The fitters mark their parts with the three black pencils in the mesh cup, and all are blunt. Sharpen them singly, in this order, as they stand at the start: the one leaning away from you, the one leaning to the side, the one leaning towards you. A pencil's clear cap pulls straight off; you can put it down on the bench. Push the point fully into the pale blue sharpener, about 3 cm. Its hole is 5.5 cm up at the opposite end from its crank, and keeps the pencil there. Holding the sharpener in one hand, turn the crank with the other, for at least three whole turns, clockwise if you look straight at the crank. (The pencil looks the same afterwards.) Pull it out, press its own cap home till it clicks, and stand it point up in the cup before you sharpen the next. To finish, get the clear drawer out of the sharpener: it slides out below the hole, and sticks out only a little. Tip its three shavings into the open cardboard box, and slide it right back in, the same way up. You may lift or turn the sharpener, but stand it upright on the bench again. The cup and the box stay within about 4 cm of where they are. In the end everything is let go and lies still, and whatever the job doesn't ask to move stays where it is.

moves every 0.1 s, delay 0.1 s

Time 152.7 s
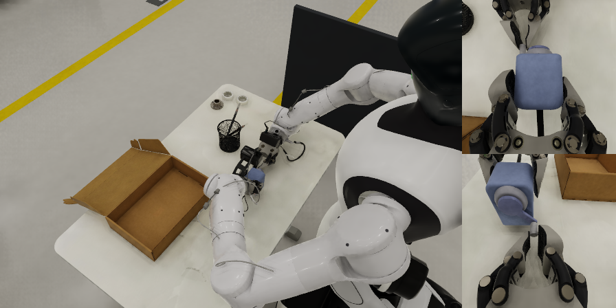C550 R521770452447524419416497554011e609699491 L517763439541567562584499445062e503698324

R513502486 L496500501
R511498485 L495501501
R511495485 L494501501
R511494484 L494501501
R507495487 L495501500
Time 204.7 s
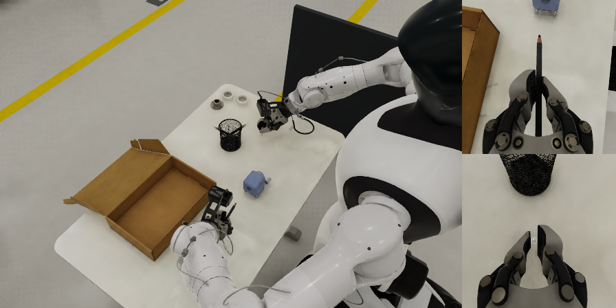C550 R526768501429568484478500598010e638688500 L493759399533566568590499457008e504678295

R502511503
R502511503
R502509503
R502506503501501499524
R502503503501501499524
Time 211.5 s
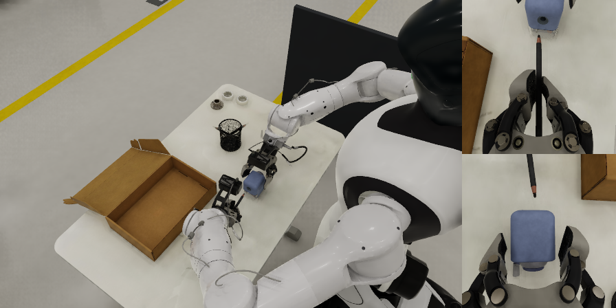C550 R517766436459568439417499555070e615699493 L500763412534567566589500454008e501682304

R501501499500500500460
R500500499499500500460
R500500499499500500460
R501500499500500500460
hold
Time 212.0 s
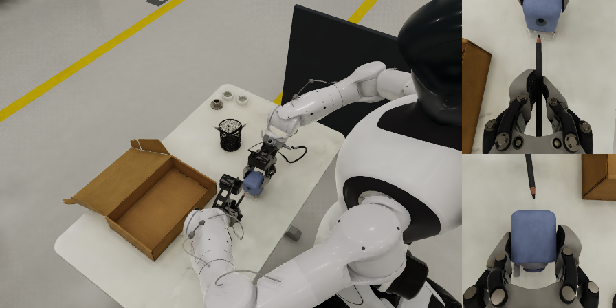C550 R517766436459568440417499556062e615699493 L500763412535567566589499454008e500682305

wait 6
L503500504
L506500508
L509499511
L509499511
L508499511
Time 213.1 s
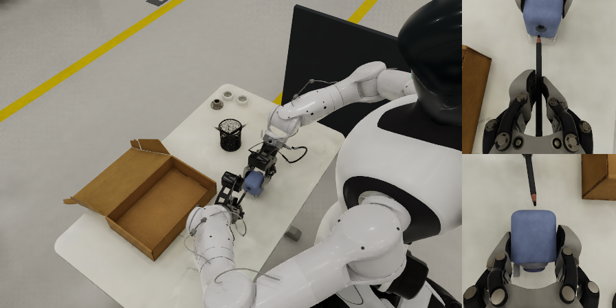C550 R517766436459568440417499555062e615699493 L502763415534567566589500455008e500683306

L508499510
L505500506
L504500505
L504500505
L504500505
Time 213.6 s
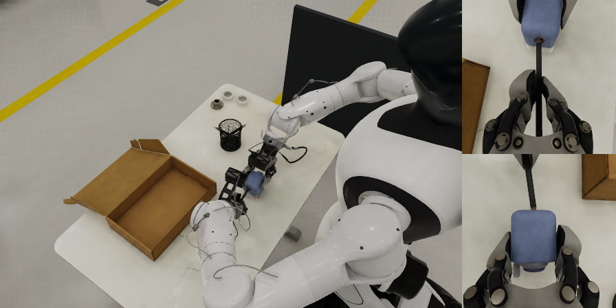C550 R517766436459568440417499555062e615699493 L505763418534567566589500455008e499683308

L503501503
L503501503
L502501503
L502501503
L502501502
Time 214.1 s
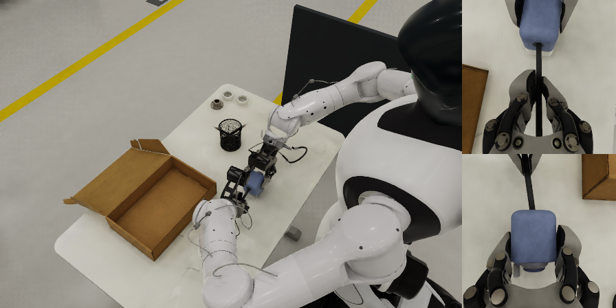C550 R517766436459568440417499555062e615699493 L506763420534567566589500454008e499684309

L501502504
L500502505
L499502503
L499501501
hold
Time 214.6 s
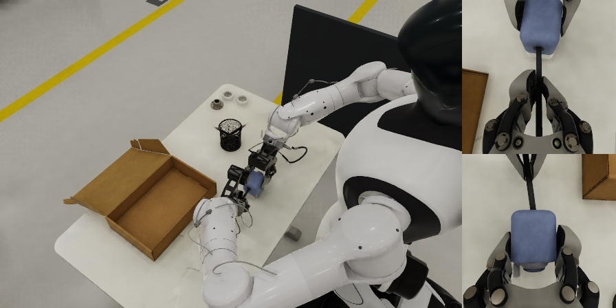C550 R517766436459568440417499555062e615699493 L506763421535566566589499454008e499684311

hold
L500501502
L500502503
L501501505
L502500505
L503500506502503499494
L504501507504506498494
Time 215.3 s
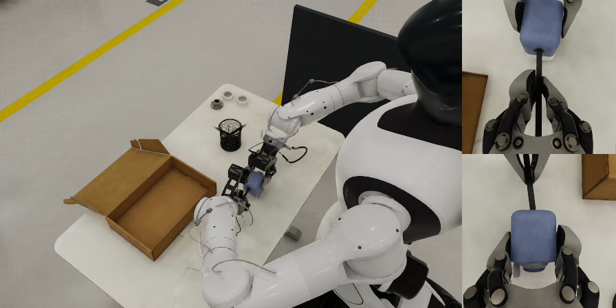C550 R517766436459568440417499555062e615699493 L507764422536566566588499453008e499685312

L504501508505506497494
L504501508505506497494
L504500506503504498494
L502500503
L503499502
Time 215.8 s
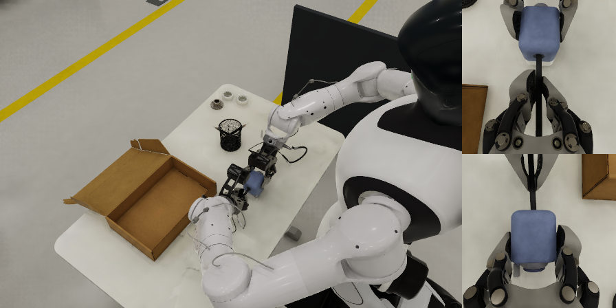C550 R517766436459568440417499555062e615699493 L507765425542561567585499447008e499687316

L503499502
L503499502
L503499502
L503499502
L502499502
L502499502
L502499502
L502499502
L502499502
L503499502
R500500500499500500524 L503499502501500499540
R500500500499500500524 L503499502501500499540
R499500501500500500521 L501499500500500500540
R498500503500500500505 L499499500500500500540
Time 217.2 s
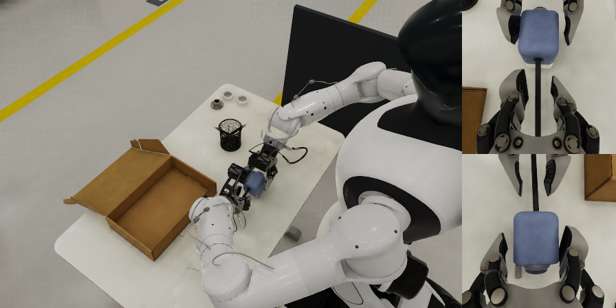C550 R518766435459568439416499555084e615700493 L508765425543560567585499447047e499687316

R498500504 L499499500500500500537
R498500506 L499499500500500500524
R498500506 L499500499500500500509
R498499506
R498499506
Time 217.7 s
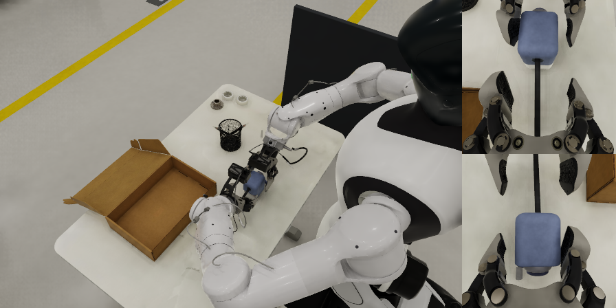C550 R518766435460568438416500554084e616699493 L508764425543560567585499447084e499687317

R498499506
R497499505
R504489514 L503504508497502503500
R510480523 L507508517494503505500
R509478521 L508505518495503504500
R511482520495501505500 L508503516497502502500
R516485524490500508500 L509504518
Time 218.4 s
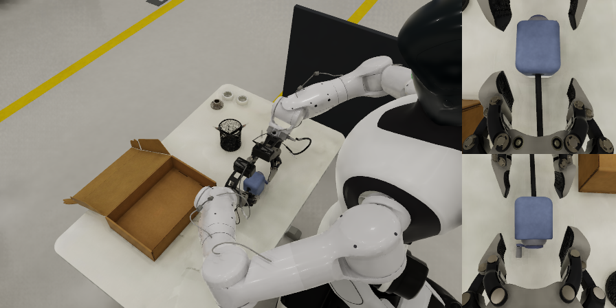C550 R522759442458565436416499554084e621696496 L511767431542567561582500443084e498688323

R512494521494501504500 L508502513
R508500520493502505500 L507502510
R510501521487501509500 L507503512
R517509524486502509460 L510502514
R517511517486502509460 L508501511
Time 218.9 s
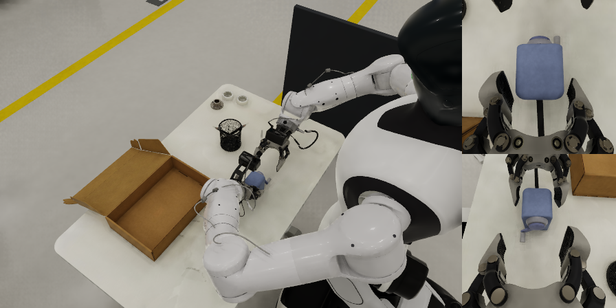C550 R529758451451544425416498554073e630696497 L516767438543567561582500443084e498689329

R517512506487502508466 L503501506499500500460
R515513502490502506484e502505497 L501501502499500500460
R512510499492501505494e499503498 L499501500500499500460
R509509501495500503500 L499500500500499500460
R503505503 L500500500500500500460
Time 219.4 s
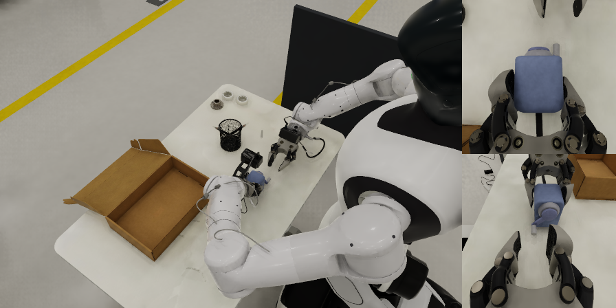C550 R536762451446524419417499555039e632699495 L517768440542567561582499443062e498690331

R501503503 L500500500500500500460
R499500504
R499500503
R499500503 L500496500
R499500503 L500493500
R499500503 L500491501
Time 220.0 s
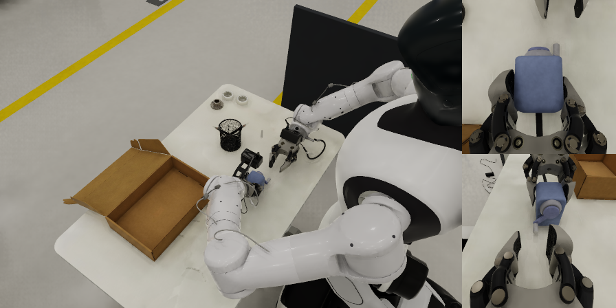C550 R537763451446523419417499555039e632700495 L517767439542567561582499443062e498690330

R499500503 L500490501
R499500503 L500490501
R499500503e497494503 L500490501
R500500502e497494504 L500492501
L500496501
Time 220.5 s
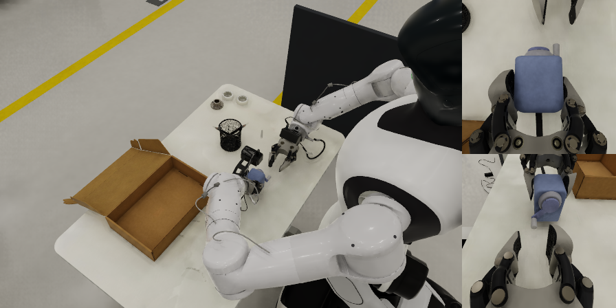C550 R536763452446524420417499556039e631699495 L517763439542567561582499443062e498688329

L500498501
L500498501
L500498501
L500498501
hold
hold
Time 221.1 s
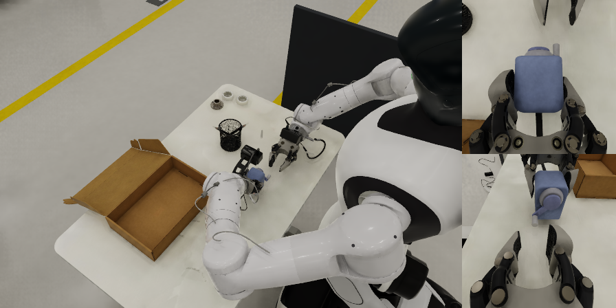C550 R537763452446524419417499556039e631699495 L517763440542567561582499443062e498688329

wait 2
R496505494500500500495
R493509490500500500495
R493511489500500499495
R495511493
R496508494
R496506495
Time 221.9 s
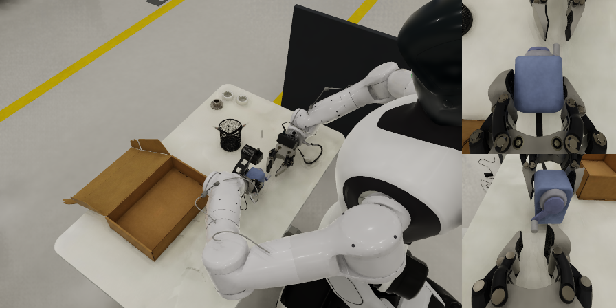C550 R533766447446523419417499556033e628701494 L517763440542567561582499443062e497688329

R497504495
R496504495
R496504494
R497503494
R499503499501501500495
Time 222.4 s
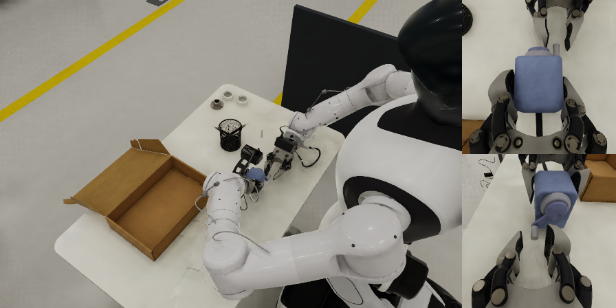C550 R531766444446523419417499556033e626702493 L517763440542567561582499443062e497688329

R500502500501501500495
R501501499500500500495
R500499497499499500495
R500500498500499500495
R500501499500500500495
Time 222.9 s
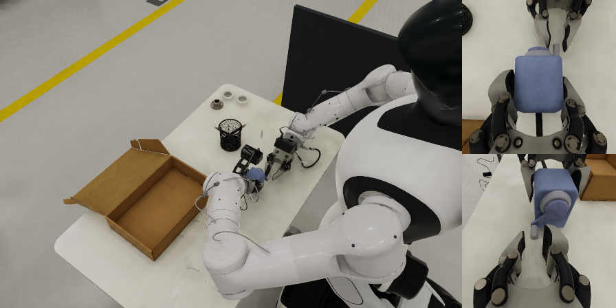C550 R531767444445524420417499556025e626703493 L517763440542567561582499443062e497688329

R500501501500500500495
R500501500500500500495
R500501501500500499495
R500501501501500499495
R500502501501500500495
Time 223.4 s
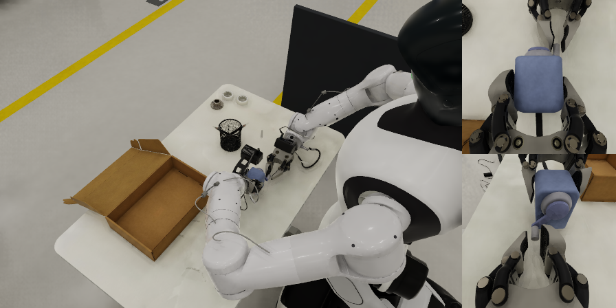C550 R531767444446524420417499556017e626703493 L517763440542567561582499443062e497688329

R500500500500500500495
R500500499500500500495
R500500499500500500495
R500501499500500500495
R500500499500500500495
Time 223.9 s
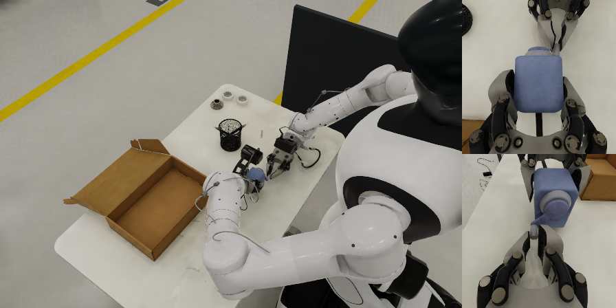C550 R531767444445524420417499556011e626703493 L517763440542567561582499443062e497688329

R500500500500500500495
R500500499500500500509
hold
hold
hold
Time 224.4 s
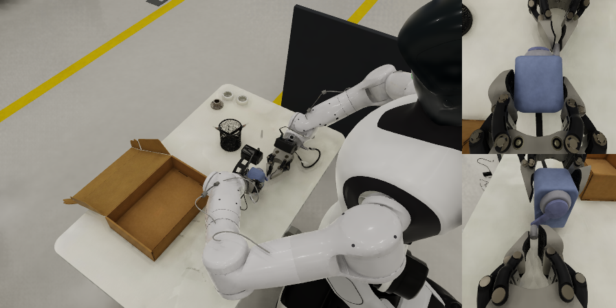C550 R531767444445524420417499556012e627702493 L517763440542567561582499443062e497688329

R504494496
R508488494
R509482493
R506480493
R502478496
R499477498
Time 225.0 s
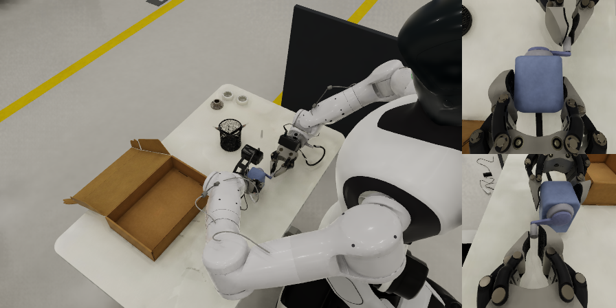C550 R534760443445525420418499557012e632699495 L517763440543567561582499443062e497688329

R495477500
R492477502
R488480505
R486482508
R484487510
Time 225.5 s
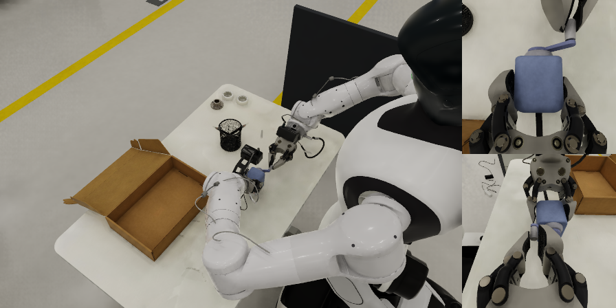C550 R531751444446524419417499556012e631696497 L517763440542567561583499444062e497688329

R482491513
R480496515
R480500516
R481505515
R482508514e479499498
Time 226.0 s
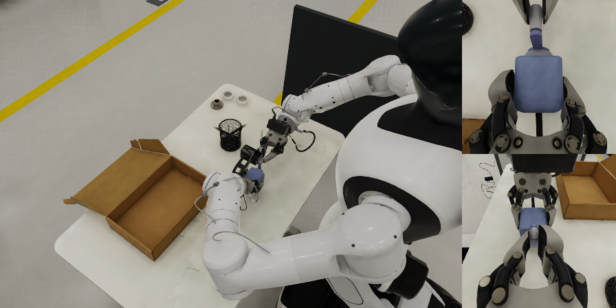C550 R523749450446523419417499556012e625696496 L516763440542567561583499444062e497688329

R485512513e478499497
R487516512
R491520509
R493522507
R497523504
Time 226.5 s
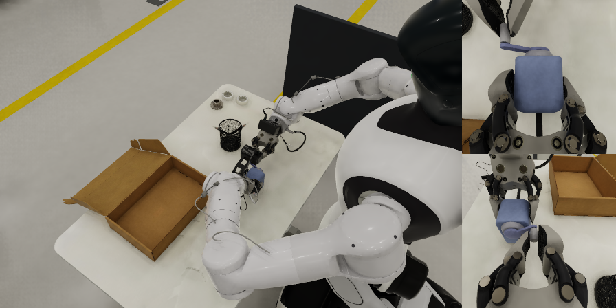C550 R517756454445523419417498556012e616698494 L517763440542567561583499443062e497688329

R500524503
R504523500e491504495
R507523498e494503496
R511520496
R513519494
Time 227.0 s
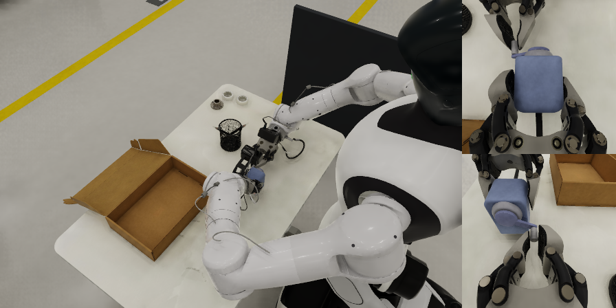C550 R518765453445523420417498556012e613701491 L517763440542567561582499443062e497688329

R516516491
R518512489
R519507487
R520503485
R519497485
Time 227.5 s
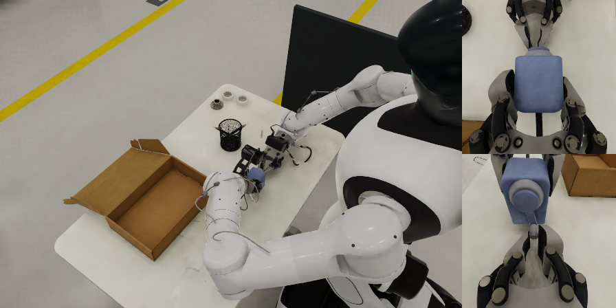C550 R526770449444524420418498557012e618702492 L517763440543567561582499443062e497688329

R518494485
R516489487
R514486488
R511483490
R508480491
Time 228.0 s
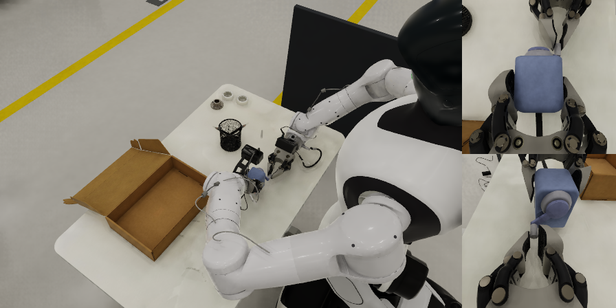C550 R533765444445524420418499557012e626698495 L517763440543567561582499443062e497688329

R504478494
R501477496
R497477499
R495477500
R491478503
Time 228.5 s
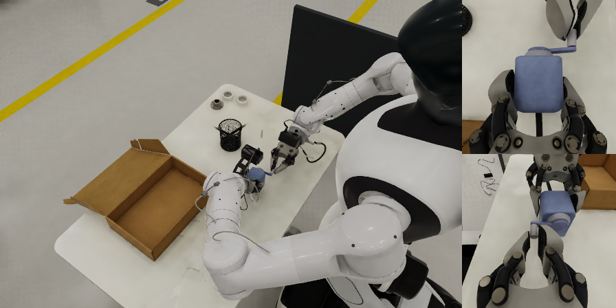C550 R533755443445525420417499557012e630694498 L517763440543567561582499443062e497688329

R489480505
R485484508
R483487510
R481492512
R480495514
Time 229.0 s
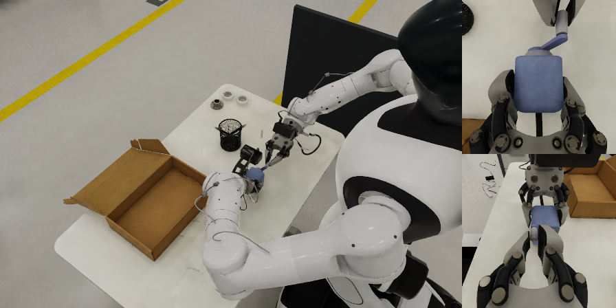C550 R527749446446524419417499555012e628692498 L516763440542567561583499444062e497688329

R487498511 L502500500
R489501510 L502500500
R489504510
R488505510
R492503507
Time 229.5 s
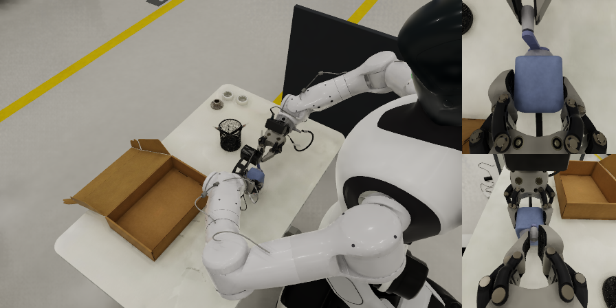C550 R522749450446523419417499556012e623693498 L516763440542567561583499444062e497688329

R494504506
R494505506e490496500
R494506506e489496500
R495506506
R495506505
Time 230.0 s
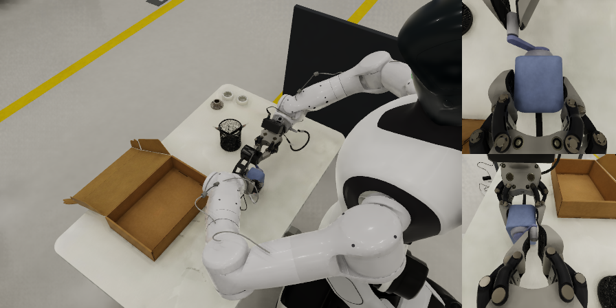C550 R519751452445523419417499556012e619693497 L517763440542567561582499443062e497688329

R496505505
R498503503
R499502503
R500502502
R500502502
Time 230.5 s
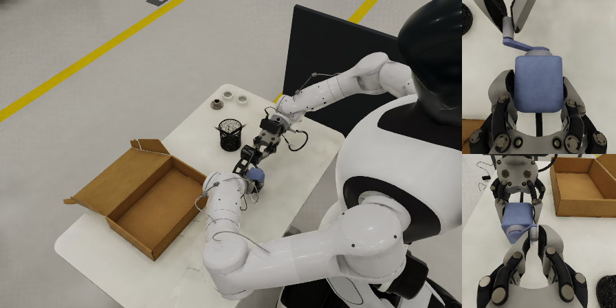C550 R519752452445523420417499556012e617694496 L517763440542567561582499443062e497688329

R500502502
R499501502
R499501502
R500502502
R500501502
R500501502
R500501502
R500501502
R500501502
R496508504
R493515506
R494520505
R497521502
R501522499
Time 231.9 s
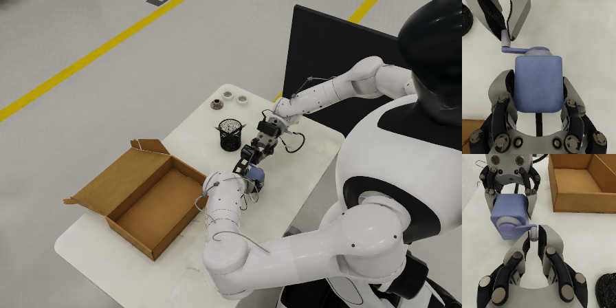C550 R517759454445523420417499556012e613697494 L517763440542567561582499443062e497688329

R504522498
R507520495
R510519494
R513516492
R516514490e506500502
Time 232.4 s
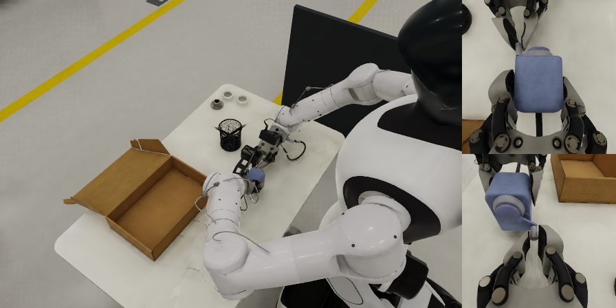C550 R520767452445524420418498557012e613700492 L517763440543567561582499443062e498688329

R518509487e510498504
R520505484
R518499483
R518495482
R517490483
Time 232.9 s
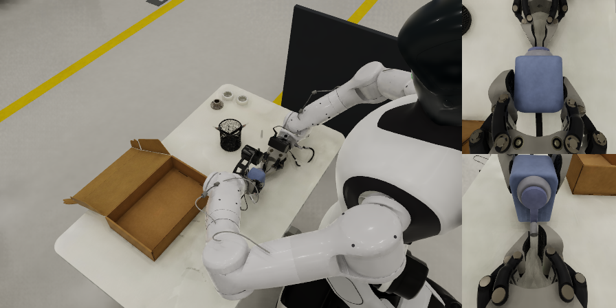C550 R528770448444525421418498557011e619699494 L517763440543567561582499443062e498688329

R516487483
R513483485
R511480487
R507477490
R504476492
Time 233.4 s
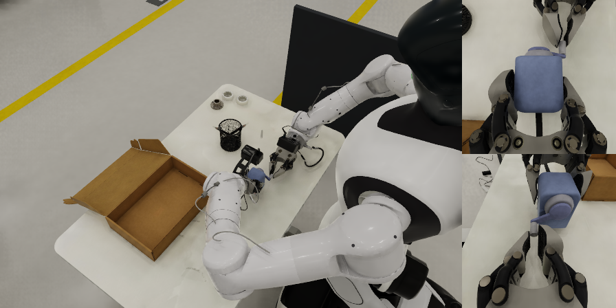C550 R534763444445525420418499557011e626695497 L517763440543567561582499443062e498688329

R499475495
R497475496
R493475499
R490476501
R486479504
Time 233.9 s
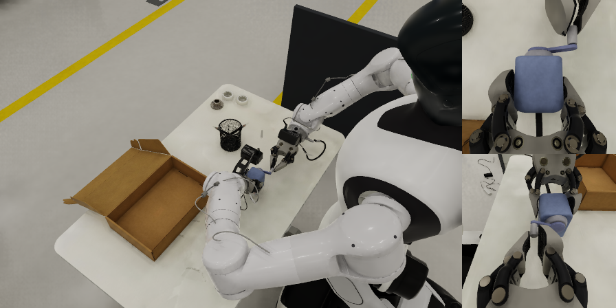C550 R533754444445525420417499556011e628691499 L516763440542567561583499444062e497688329

R485482506
R483487508
R481491511
R480496512
R480500513
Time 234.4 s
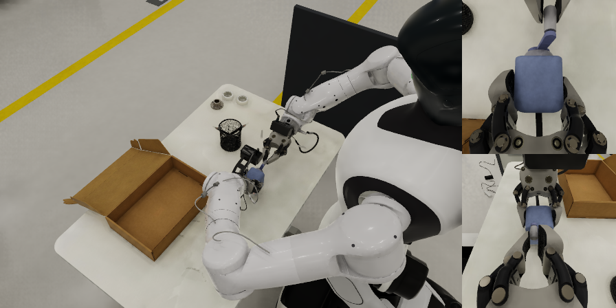C550 R525749448446524420417499556012e624690499 L516763440542567561583499444062e497688329

R482505512
R483508511
R486512509
R488514508
R492518505
